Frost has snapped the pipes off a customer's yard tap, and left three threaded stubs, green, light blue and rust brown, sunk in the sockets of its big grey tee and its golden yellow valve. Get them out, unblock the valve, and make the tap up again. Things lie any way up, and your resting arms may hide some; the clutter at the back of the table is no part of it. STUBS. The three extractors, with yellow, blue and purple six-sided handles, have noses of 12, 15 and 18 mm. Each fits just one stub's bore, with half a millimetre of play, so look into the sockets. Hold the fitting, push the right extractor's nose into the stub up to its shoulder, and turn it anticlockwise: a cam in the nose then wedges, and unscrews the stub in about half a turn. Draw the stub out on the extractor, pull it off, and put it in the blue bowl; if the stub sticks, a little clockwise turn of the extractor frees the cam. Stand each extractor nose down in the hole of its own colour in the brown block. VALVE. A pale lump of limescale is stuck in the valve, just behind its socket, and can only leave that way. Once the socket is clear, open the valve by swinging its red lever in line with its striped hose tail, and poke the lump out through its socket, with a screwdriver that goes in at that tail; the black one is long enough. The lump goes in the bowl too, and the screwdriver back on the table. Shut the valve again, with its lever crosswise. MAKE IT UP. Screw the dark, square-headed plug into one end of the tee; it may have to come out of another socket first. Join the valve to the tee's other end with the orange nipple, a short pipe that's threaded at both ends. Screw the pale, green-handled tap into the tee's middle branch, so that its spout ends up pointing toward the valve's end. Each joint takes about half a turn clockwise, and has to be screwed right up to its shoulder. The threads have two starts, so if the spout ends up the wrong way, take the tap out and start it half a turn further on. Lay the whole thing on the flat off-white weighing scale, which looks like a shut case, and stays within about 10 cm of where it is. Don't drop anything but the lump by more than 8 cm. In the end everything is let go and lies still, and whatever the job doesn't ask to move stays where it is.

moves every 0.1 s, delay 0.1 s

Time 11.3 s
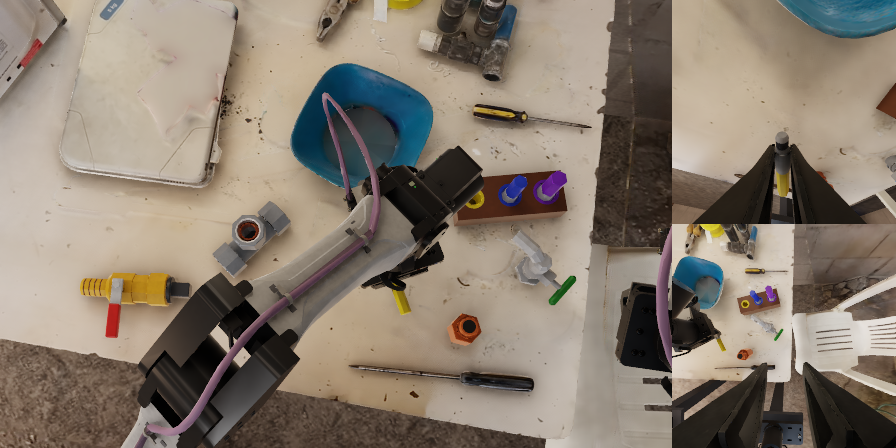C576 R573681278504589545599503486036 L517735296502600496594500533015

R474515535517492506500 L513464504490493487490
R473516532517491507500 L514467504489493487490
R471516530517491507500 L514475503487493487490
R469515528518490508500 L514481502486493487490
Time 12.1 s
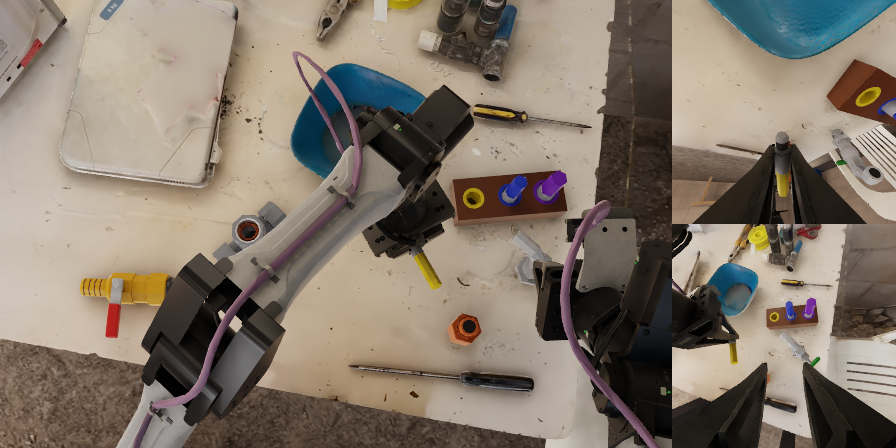C576 R558700290485578561599515505036 L523726300522595480588489546015

R464512510516489509500 L515488506489494486490
R465511507514489509500 L514489508489494485490
R470504506514490508500 L512488507490494486490
R474498506514492507500 L512486507492495487490
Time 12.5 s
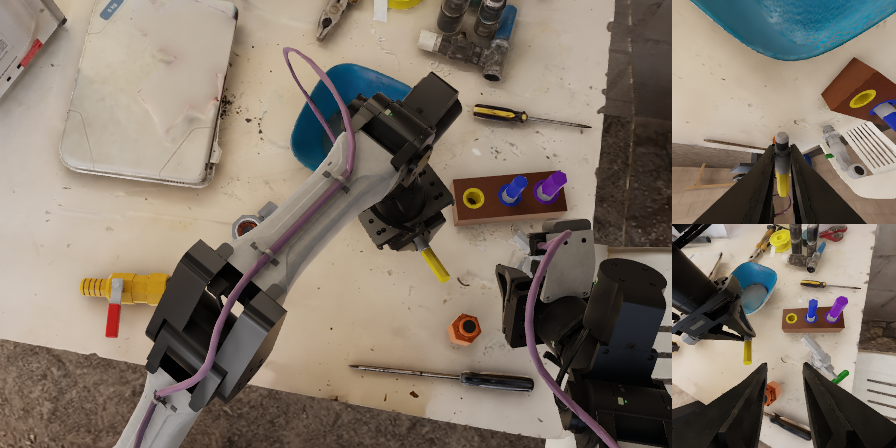C576 R549708290474571565597520516036 L525727301531591472585487552015

R478496505512493506500 L513485507494496488490
R481495504511494506500 L512484507495496489490
R484495503509494505500 L511485506496497490490
R486495502508495505500 L510485507497497491490
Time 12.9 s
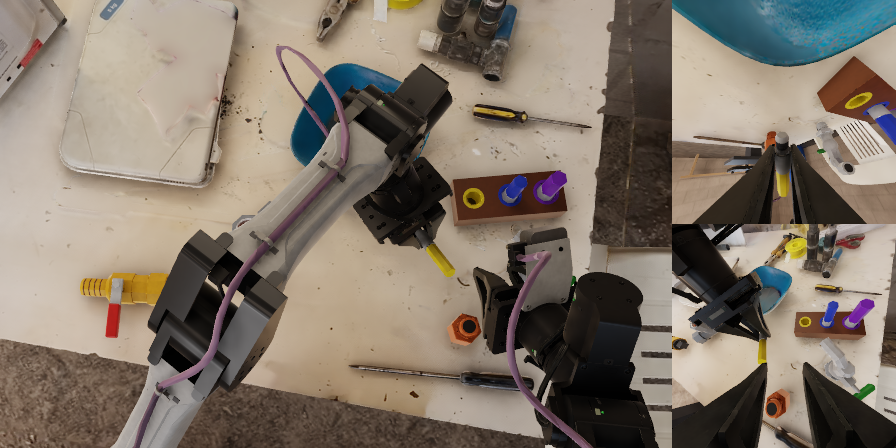C576 R543711290468565569595522523036 L527727302538587467582485556015

R487494502507495504500 L509485508498497491490
R487495500506496504500 L509485508498497491490
R487496499505496504500 L508485508497497491490
R488497498505496504500 L508486508497497491490
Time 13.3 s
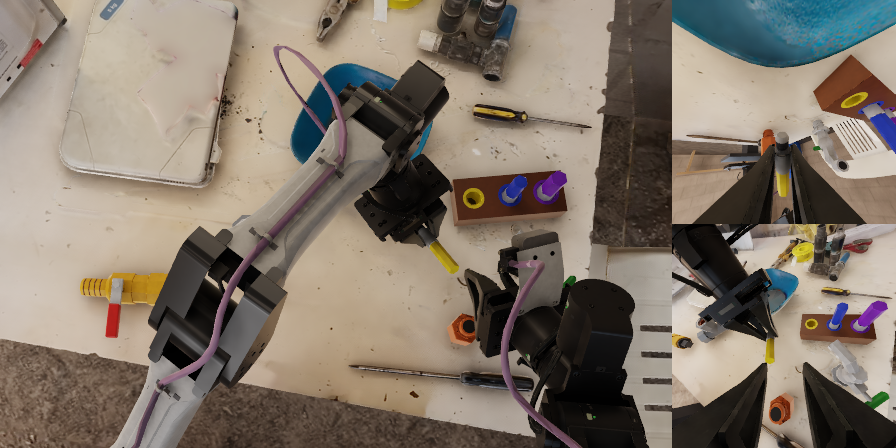C576 R541712290465562570594523527036 L528727302541584466580484557015

R490496499505496504500 L507486507498498492490
R492494500504497503500 L506485506499498493490
R493492501504498503500 L506485506500499494490
R494492502503498502500 L506485505500499494490
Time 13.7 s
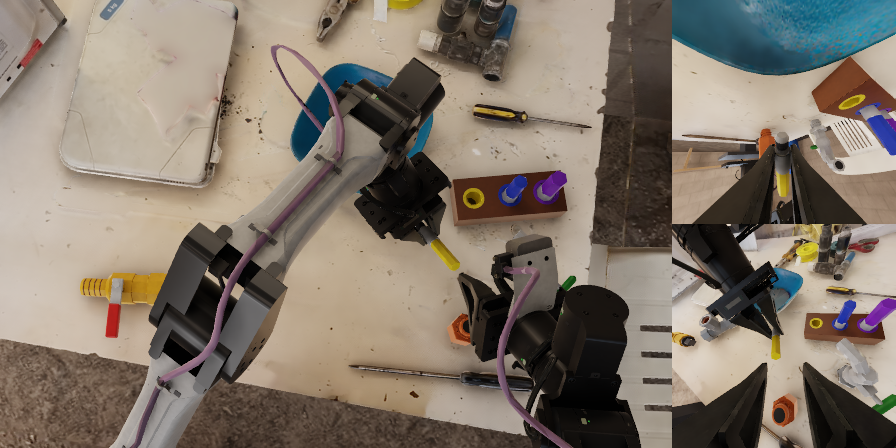C576 R540713289463561570593524528036 L528727303544583465579483559015

R494493501503498502500 L506485505500499494490
R495494501503498502500 L504487504500499495490
R495494501502498502500 L502491502499499497490
R497497500 L501494500
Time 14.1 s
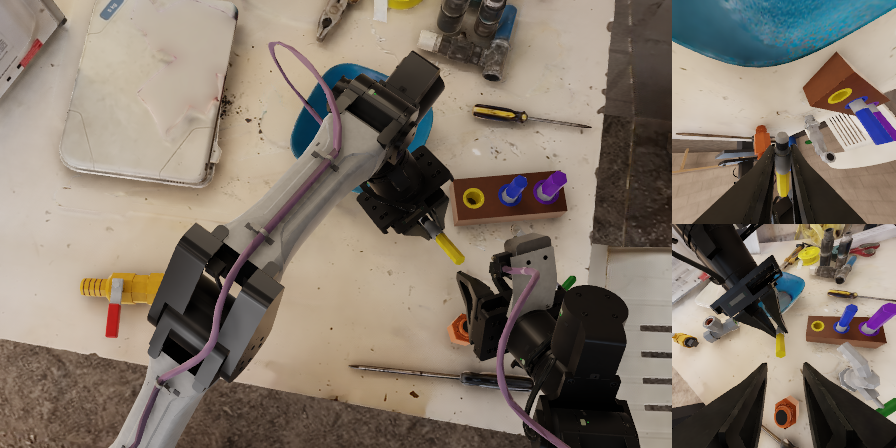C576 R539711290462559571592524530036 L530725304547581465578480559015

R498499500 L500496499
L500499498
hold
hold
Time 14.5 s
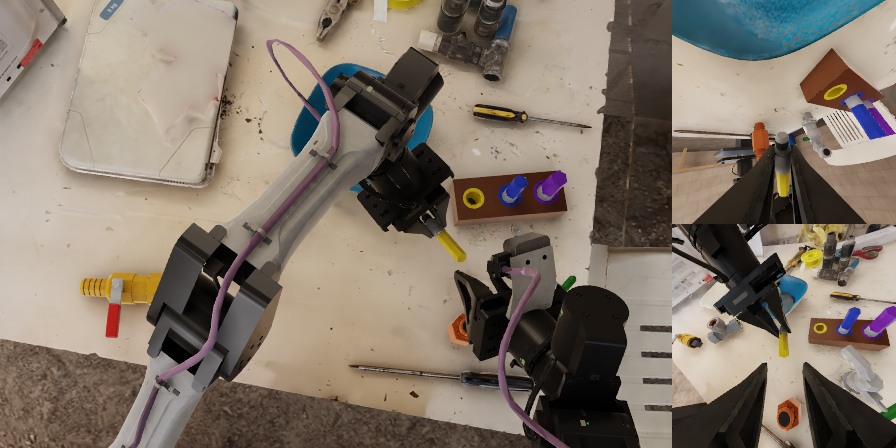C576 R538711290460558571592525531036 L530723305549580465577479560015

hold
hold
R496505506500499500500
R492510511501498500500
R489515516
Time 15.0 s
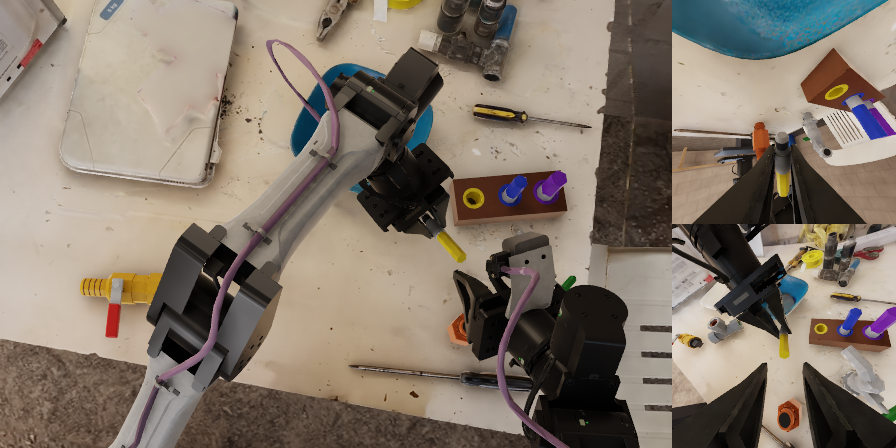C576 R537711290459558571591525532036 L530723304548580465577480560015

R490514518501498500500
R493511518
R498505515
R499501514503501499500
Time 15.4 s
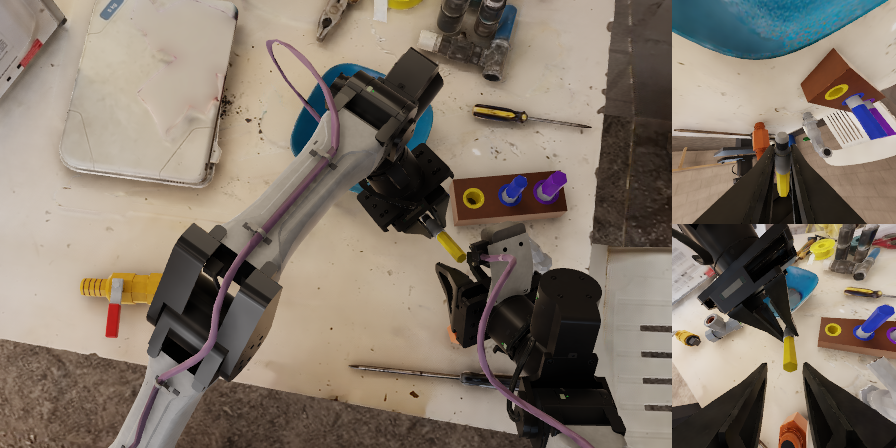C576 R533717294456559568590527535036 L530723304548580465577480560015

R499500515503502499500
R499502515502502499500
R499502515502502499500
R501499514503502499500
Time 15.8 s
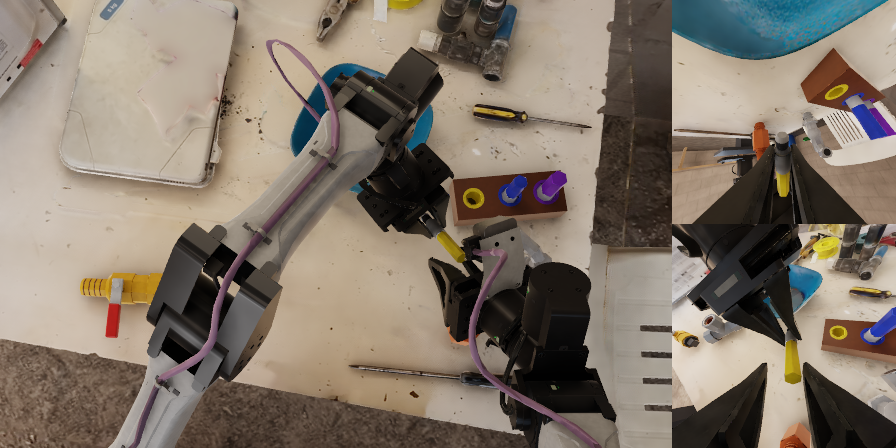C576 R532719295455558568589527536036 L530723304548580465577480560015

R501498515503503499500
R500499515502503498500
R501500514502503498500
R503499512502502498500
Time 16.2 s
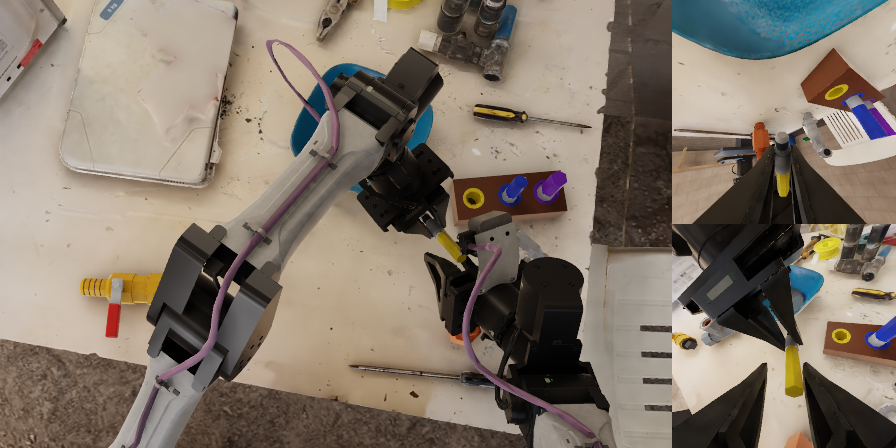C576 R530720297455557568589527536036 L530723304548580465577480560015

R504498510502503498500
R504497509502502498500
R504497508501503498500
R504498508501502499500
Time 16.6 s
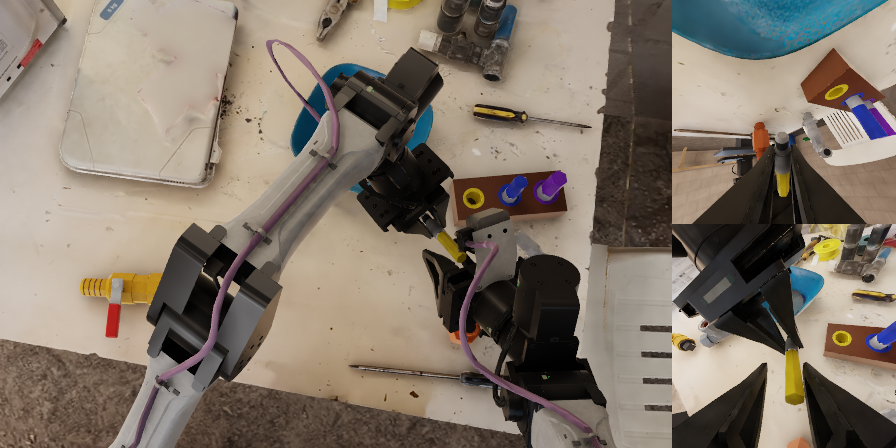C576 R530720298455557569589527536036 L530723304548580465577480560015

R504499506
R503501503
R502501501
hold
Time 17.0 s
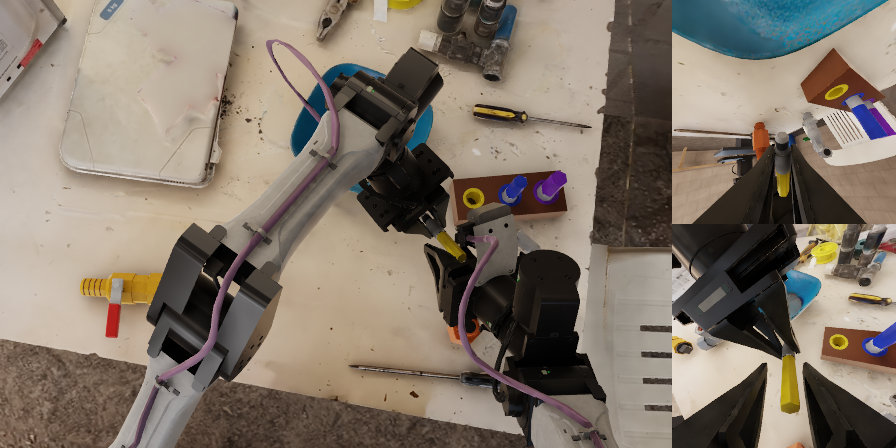C576 R531720300456557570590526535036 L530724304548580465577480560015

hold
hold
R501499501500500500464
R500500500500500500464
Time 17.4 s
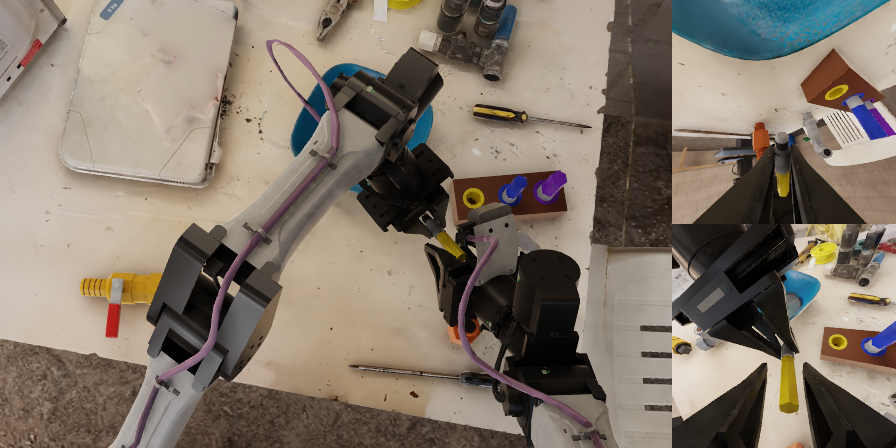C576 R531720300457557570590526535026 L530724304548580465577480560015

R499500500500500500486
R499499500500500500489
R500499500500500500489
R500499500500500500489
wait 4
L500500501501501500522
L500500501501501500522
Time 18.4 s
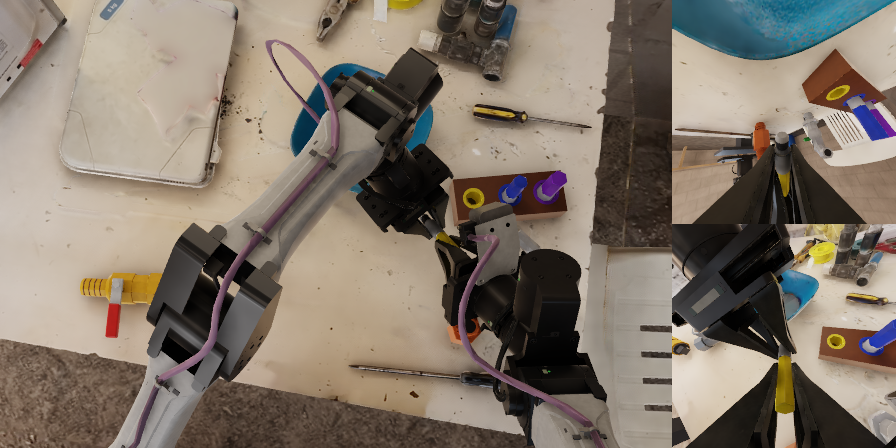C576 R531720300457557570590525534012 L530724304548580465577480560016

L500500501501500500518
hold
hold
hold
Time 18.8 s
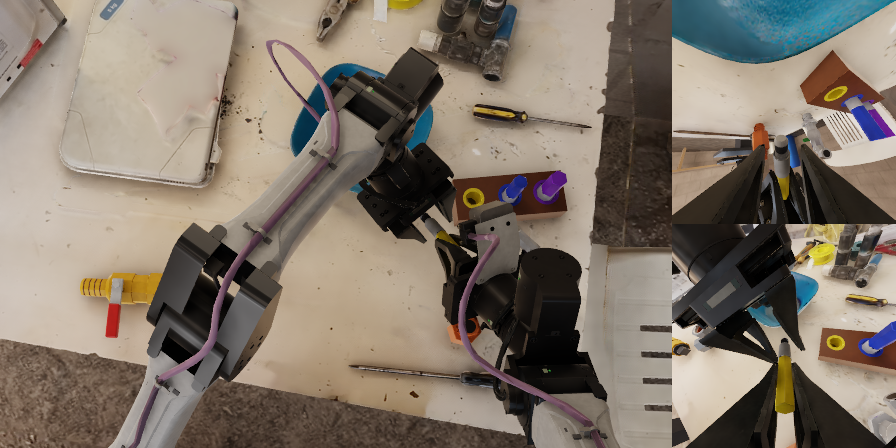C576 R531719300457557570590525534012 L530724305548580465577479560035

hold
L499498499
L496493501
L493488504
L486478508
L480468515
L468473518501499502500
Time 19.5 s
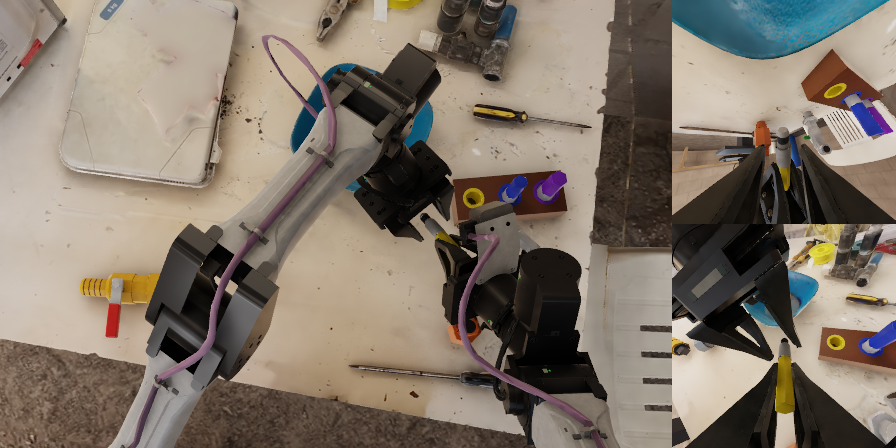C576 R531719300457557570590525534013 L528720306548581466577479560035

L459484515499498504500
L461498507497498506500
L460502504498498507500
L459503503499499507500
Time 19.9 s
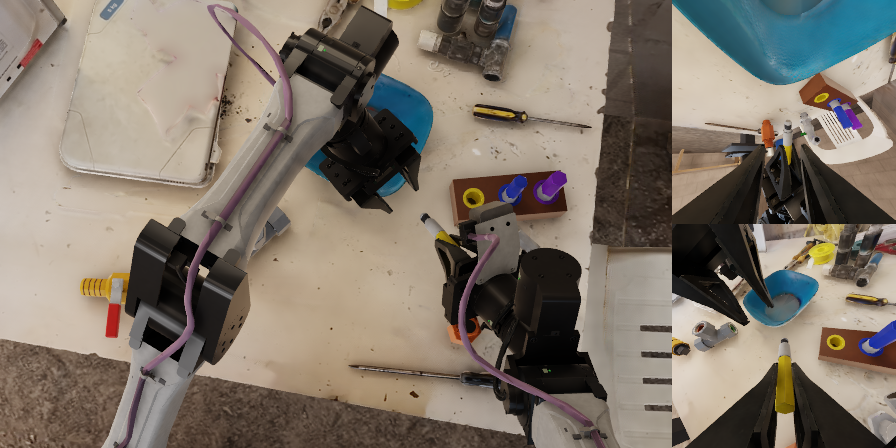C576 R531719300457557570590525534013 L518715312548582468576480562035

L454502503500498507500
L463494505502499505500
L462491504503499504500
L462492502503499504500
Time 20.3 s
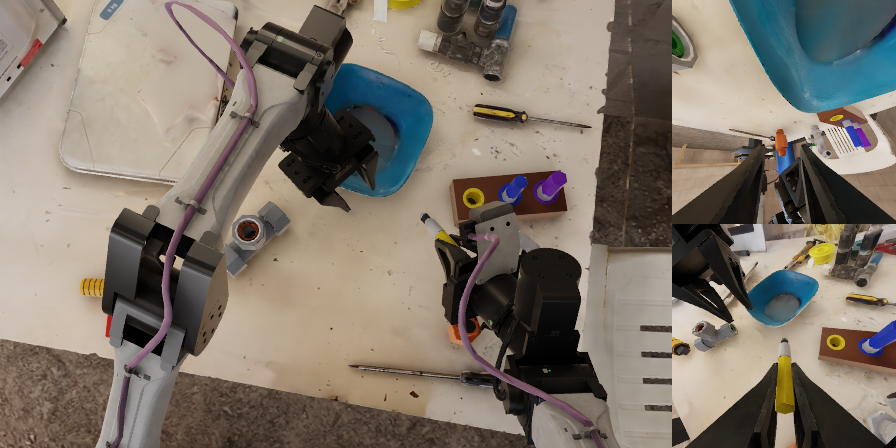C576 R531719300457557570590525534013 L504719315542585468575487565035

L456495498502498506500
L464494500502498505500
L463495501503499505500
L462496499502499505500
